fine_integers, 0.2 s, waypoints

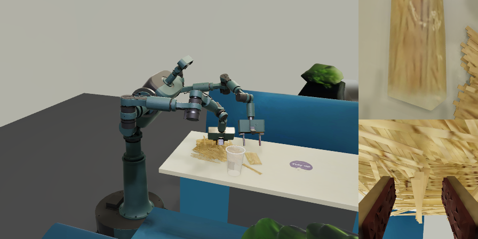R 614 53 69, -14 56 -82, -97 -26 -1, 30. L 805 76 80, 16 -47 -87, -94 -33 0, 86. Base. Camera 933 -1698 865, -30 89 -34, 95 31 0
61407,5326,6921,-21341,16302,6688,3031,80479,7632,8007,22669,-16055,6017,8599,0,0,0

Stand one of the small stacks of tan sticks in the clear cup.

61326,5819,6126,-21395,16294,6642,0,79115,12339,9536,22714,-16064,5943,8584,0,1,5
